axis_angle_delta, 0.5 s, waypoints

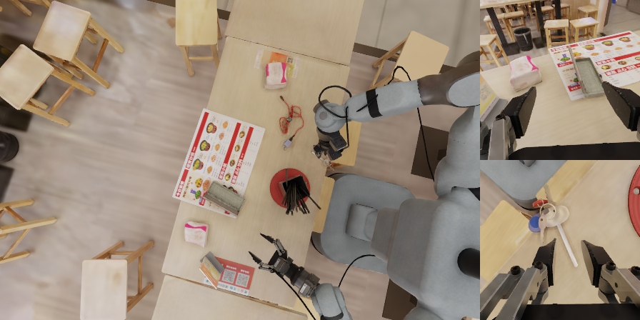R 339 -246 55, -23 25 -94, 73 69 0, 31. L 533 159 168, 86 -28 -42, -31 -95 0, 73. Camera 649 -46 1142, 2 -8 -100, -97 -26 0

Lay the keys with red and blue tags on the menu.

right position: -1.0 0.2 -4.4; gripper: 3.0
left position: 0.0 0.0 0.0; rotation: 0.64 -0.71 0.30 0.1; gripper: 7.3
